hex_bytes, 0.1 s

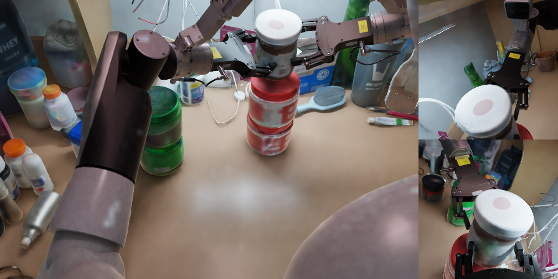R 161 469 679, -95 31 9, -2 -35 94, 61. L 88 471 661, 77 32 55, 45 33 -83, 64. Camera 726, -1 73 68, 100 1 0

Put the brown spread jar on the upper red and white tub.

7FB7F68008037EE7FB2FD7FE8077FF8008008003C3
